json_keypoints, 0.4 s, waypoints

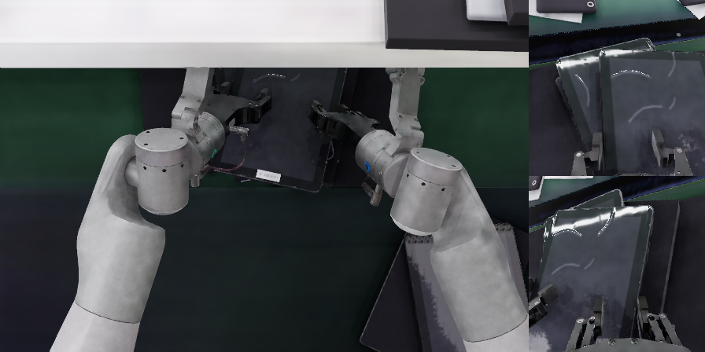R 544 -48 109, 67 32 -67, 3 -91 -41, 36. L 573 76 109, 67 -34 -66, -28 -94 21, 52. Camera 132 53 1098, 31 -1 -95, -2 -100 0
{"right": {"points": [463.5, -87.0, 189.3, 542.9, -22.7, 120.5, 544.6, -73.4, 97.6]}, "left": {"points": [492.7, 116.6, 188.0, 563.0, 42.1, 115.9, 582.7, 109.3, 101.2]}}

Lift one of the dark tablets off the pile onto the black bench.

{"right": {"points": [417.2, -48.4, 202.1, 493.5, 20.1, 134.1, 497.5, -28.7, 111.0]}, "left": {"points": [441.7, 145.1, 199.5, 514.3, 72.8, 128.1, 531.7, 138.5, 113.1]}}
